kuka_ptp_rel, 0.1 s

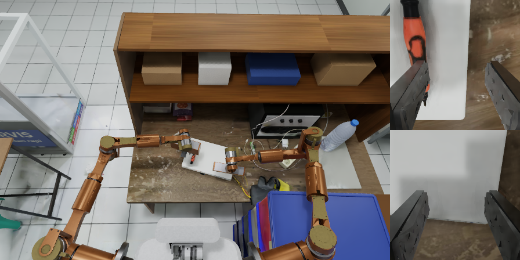R joints -3 62 6 -107 54 88 105, 427 -208 94, 29 -5 -95, -19 -98 0, 33. L joints -15 86 6 -67 -87 73 117, 532 15 105, 9 -3 -100, 30 95 0, 34. Camera -6 -6 1338, 48 -2 -88, -1 -100 2

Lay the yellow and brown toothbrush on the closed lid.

R: GRIP(31.7)
L: PTP_REL {A1 0.02, A2 -0.91, A3 -0.08, A4 -1.18, A5 0.22, A6 0.04, A7 -0.28}
L: GRIP(32.4)
